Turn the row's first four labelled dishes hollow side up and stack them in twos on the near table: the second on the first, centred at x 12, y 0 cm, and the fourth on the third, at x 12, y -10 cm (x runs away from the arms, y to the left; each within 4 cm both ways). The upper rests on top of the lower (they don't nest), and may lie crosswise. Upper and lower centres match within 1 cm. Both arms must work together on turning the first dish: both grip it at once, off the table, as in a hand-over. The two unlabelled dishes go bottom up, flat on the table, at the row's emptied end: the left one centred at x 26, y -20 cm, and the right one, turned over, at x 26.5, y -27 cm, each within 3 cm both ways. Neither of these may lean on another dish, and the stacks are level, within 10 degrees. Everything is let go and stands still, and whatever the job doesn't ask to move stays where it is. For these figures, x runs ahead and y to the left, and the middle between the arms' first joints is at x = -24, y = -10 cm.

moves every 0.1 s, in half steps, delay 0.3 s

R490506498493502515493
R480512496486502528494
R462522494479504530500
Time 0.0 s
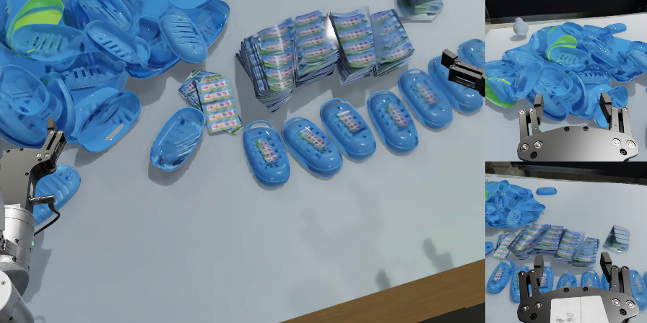C563 R568641363449529581585501553070e595666243 L429667348486523596599499514070e460666210

R449532491474506527500
R433534486473502523500
R433534486474502519500
R455520493485502511500
R455520493486500509500e482500498
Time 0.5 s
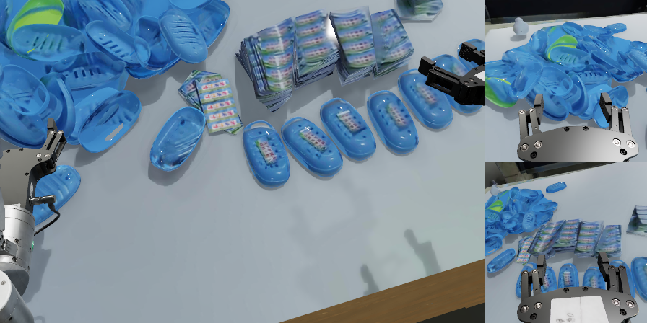C563 R559648360445533577583530547064e586667243 L429667348486523596599499514070e460666210

R447532489478500510500e513500495
R457526489484498507500
R458536487482498498500e543496499
R446542487478500499500e541496509
R455536489484498499500
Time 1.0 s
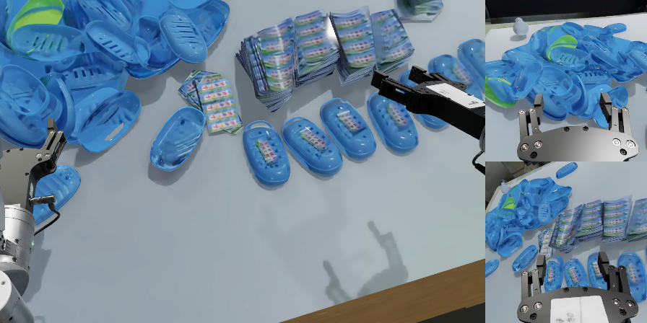C563 R547654358443539572580544540064e582668244 L429667348486523596599499514070e460666210

R457534489487498495500
R449538489483500492500
R453524488487496495500e512498519
R455526491488496491500e505498524
R453538492487500483500
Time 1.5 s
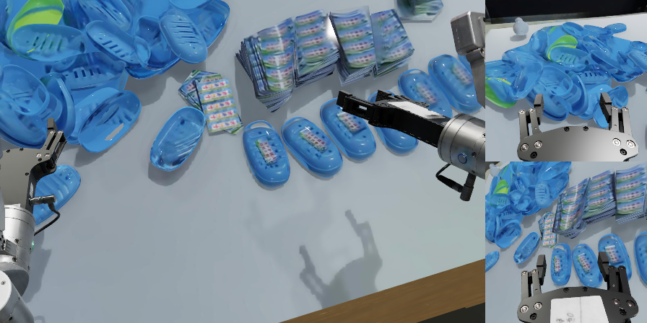C563 R536664356445552565582548531064e586667246 L429667348486523596599499514070e460666210

R455526491490498488500
R453524488492498488500e487498522
R451538490492500480500e477498524
R455528491493498484500
R455526491499498485500
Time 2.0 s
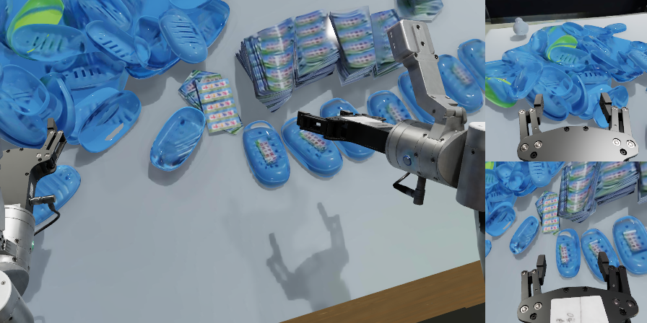C563 R526671354452564560587541526064e583667251 L429667348486523596599499514070e460666210

R457534493502500480500e510496522
R457534489501498484500e521494527
R471528492504496482500
R478528496504498482500
R477524495505498487500e514494523
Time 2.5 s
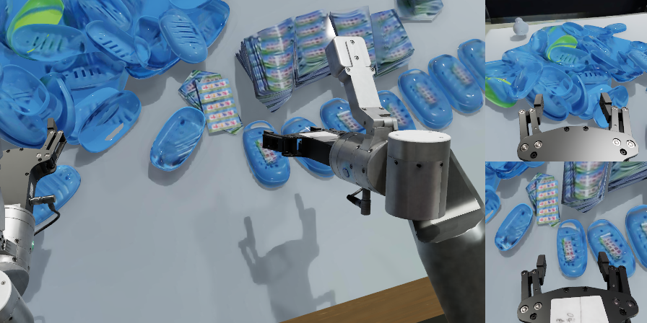C563 R516679352462572559593528526064e581666255 L429667348486523596599499514070e460666210

R480518496504500491500e519492526
R489516496502500490500
R488512498502498492500
R492512498502498488500
R494512499505500485500e498494520
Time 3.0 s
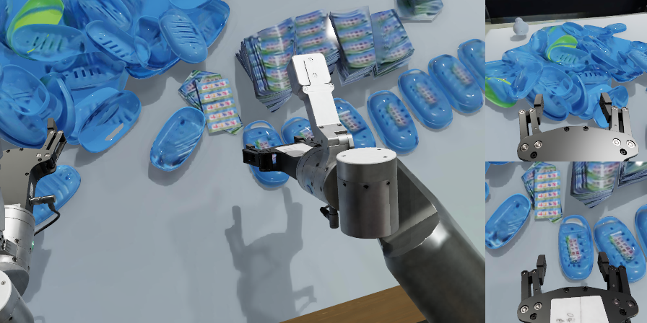C563 R512685351471573561595516527064e584665260 L429667348486523596599499514070e460666210

R492512498506500483500e498494520
R494512499506498481500
R496508499502500488500
R494504499
hold
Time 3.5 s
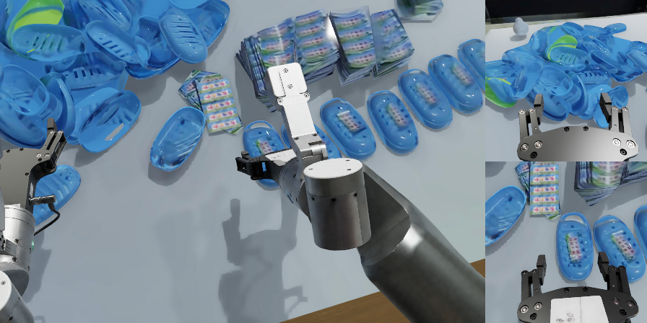C563 R511688351481574564596501527064e583665263 L429667348486523596599499514070e460666210

hold
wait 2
R496504507
R496510518
R494520529502498500500
R494530538
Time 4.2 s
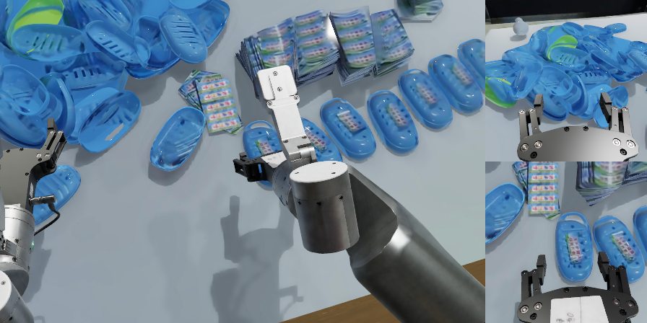C563 R510689351482575564596500527064e581664264 L429667348486523596599499514070e460666210

R498532528
R500530518 Le487498495
R500522508 Le485498495
R501516504
R494506499
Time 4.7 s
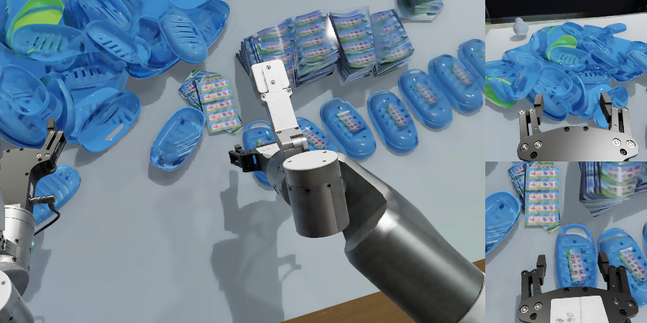C563 R508695358481574564596500528064e582663268 L429667348486523596599499514070e459666210

R487502495
R490504498
R500508500
R506510501
R506508501
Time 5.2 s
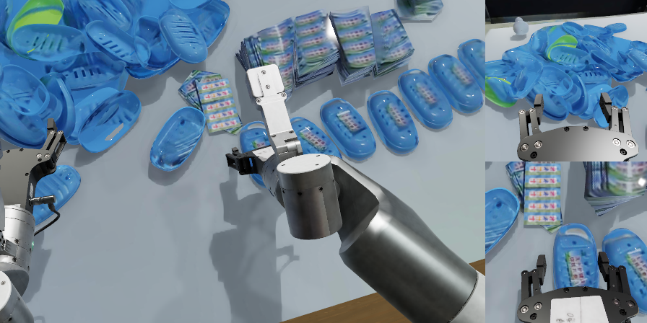C563 R506697357481574564596500528064e582662269 L429667348486523596599499514070e458666209

R504506501
R504504501
R502502500500500500460 Le490498498
R502502500500500500460 Le490498498
R502502500500500500460
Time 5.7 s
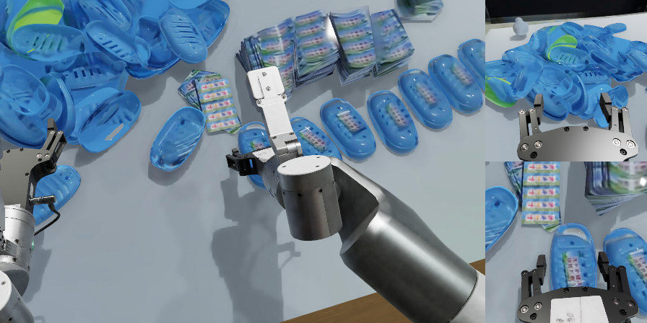C563 R507698358481574564596500528064e582662269 L429667348486523596599499514070e458666209

R502502500500500500460
R500502500500500500460
R500498498 L502492498499504494500
R502494498 L506486499497506485500
R500484498498500508490 L518480493495510476500
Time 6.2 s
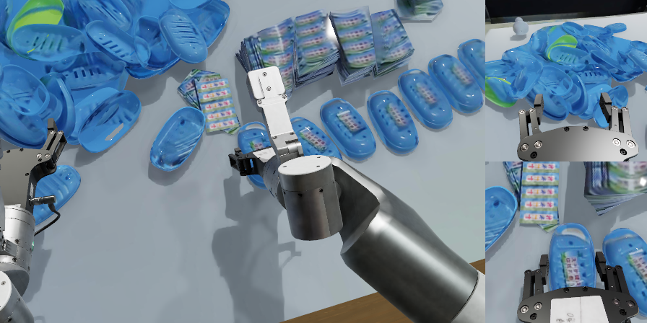C563 R507698358481574564596500528058e582662269 L429667348486523596599499514070e457666209

R498474500496500518490 L535478489494514470500
R500470500494500527490 L544482487492514468500
R502470498495502536490 L548486487493514466500
R504470499494504538490 L550490486495514466500
R503470496492502537490 L548494486495514466500
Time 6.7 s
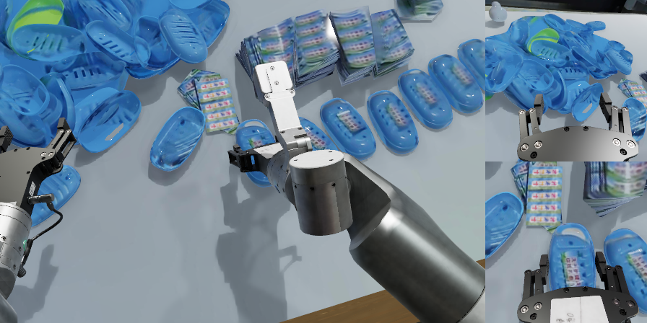C563 R506694357472573562595512529058e585663267 L437664346503531595597478504070e457666210

R503470495494502538490 L550498486493514466500
R503470495494502538490 L550500486493514466500e502500502
R502474492493502535490 L550500486493514466500e496500499
R504472493493502535490 L546510483490514469500
R502472490492502537490 L548510486490516467500
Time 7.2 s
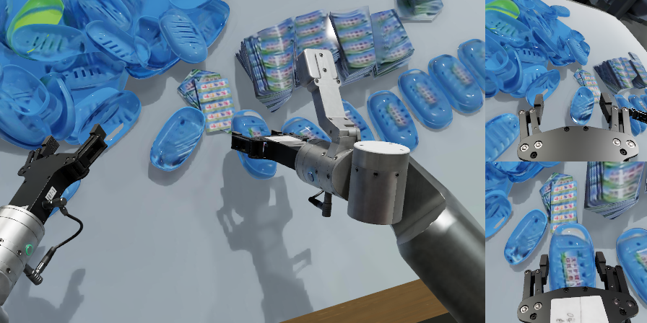C563 R505686356448563558585546526058e591664261 L451663343526531591585448493070e460666212

R502474490494504538490 L550506486493516466500
R500476488494502538490 L548506486493514466500e496500497
R499478485492502537490 L550508486491514465500e491498494
R500478488492502537490e494506460 L550518484488516469500
R497478483492502537490 L552514484490516467500
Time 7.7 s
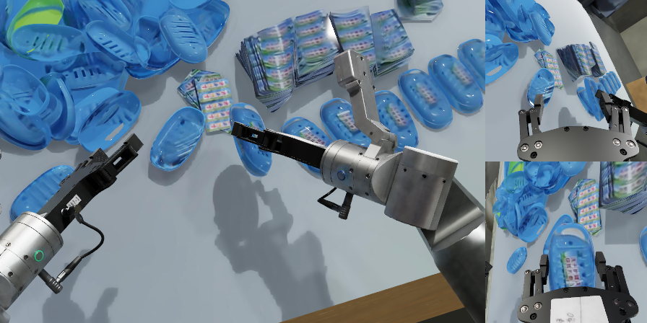C563 R504678353430545555564574522058e595665253 L464663339548525584563424486070e462667214

R498480481490502537490 L552508486493514466500
R498482481492502537490 L550508486491514465500e491500494
R497484483493502535490 L548510486491514465500e481498492
R497490483491502531490 L542520484491514474500
R499492487493502523490 L533514489494510480500
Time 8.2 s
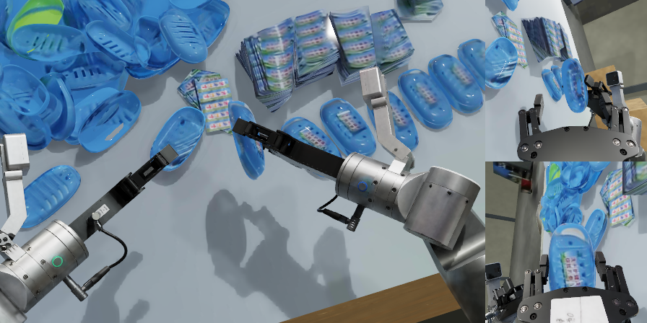C563 R503671349418521554535592517058e594666245 L478664335566513574535407485070e463667214

R498496489496502520490 L528508492493508482500
R498494491496502518490 L526504491495508483500e473496492
R500498492495500515490 L522504494497506485500e459494489
R499496494497500514490 L516514493495506493500
R499498494498502512490 L515508495496506491500
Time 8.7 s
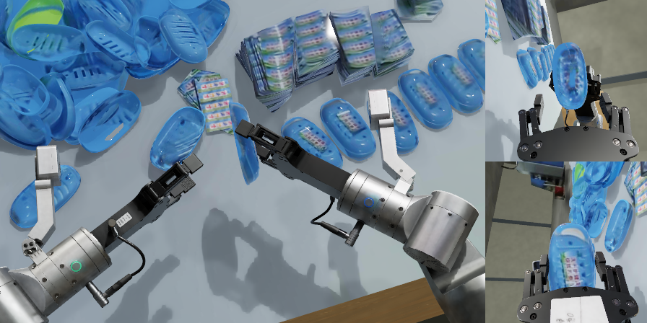C563 R502668346416506554514598512058e593666239 L486666333573502568514402488070e460666213

R499498494498502508490 L511502496498504491500e472494496
R499498494498500510490 L511502496498504491500e462492496
R499496496497500514490 L511510494495506493500
R499500496498500512490 L513506497496506489500
R499500496499500506490e508498500 L509502498499504494500e481494502
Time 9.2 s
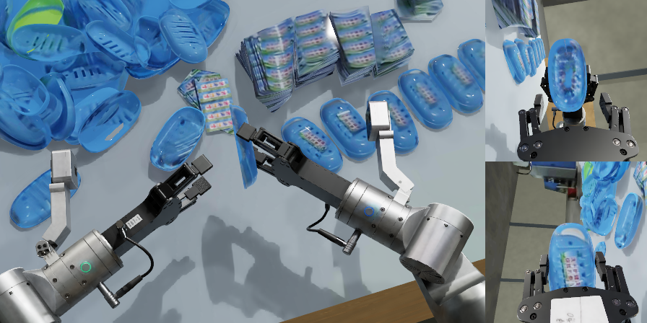C563 R502667344416498554504599510058e592666237 L489667332576498565506401490070e454665212

Re510498502 L504500499e480494498
L500504498
hold
hold
hold
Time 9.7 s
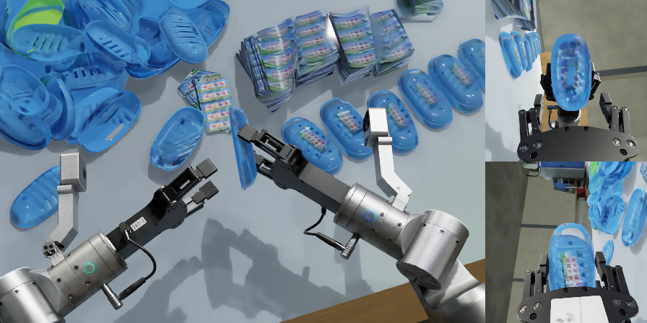C563 R501667343416494554499600509058e592666237 L491668331578496563502400491070e450664212

hold
L507500506
L516498512
L525496516498502498500e485494513
L527496516e476492515
L522502513
L516500510
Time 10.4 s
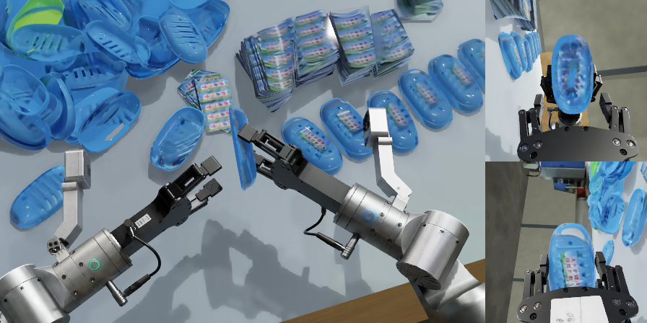C563 R501667343416494554499600509058e592666237 L494667333578495563500400491070e450664214

L512498509
L515498507e482492508
L514498509e478492508
L513502505
L511500506
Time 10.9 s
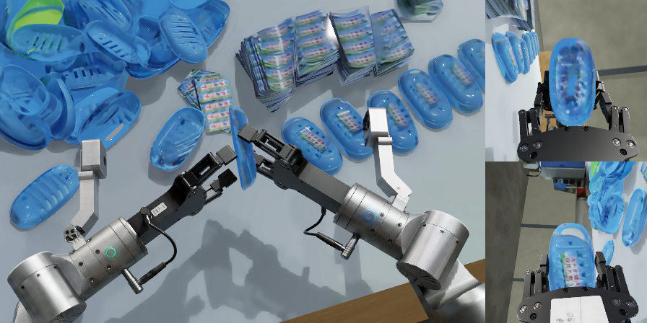C563 R501667343416494554499600509058e592666237 L498667336578495563500400492070e448663216

L509500506
L507498504
L504500501e485494503
L502498500500500500460e483494503
L500502498500502502460
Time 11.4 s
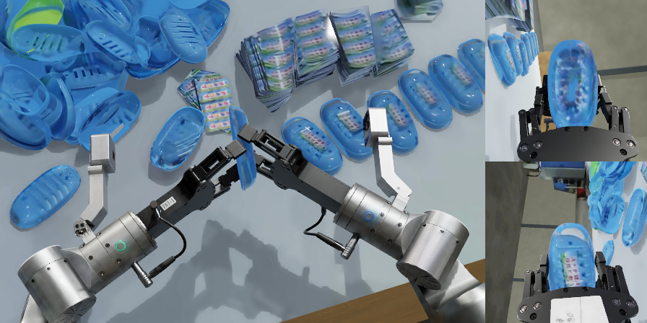C563 R501667343416494554499600509058e592666237 L500667337578496562501400492070e446662218

L502500500500502500460
L502500500498500500460
L502500498498500500460
hold
hold
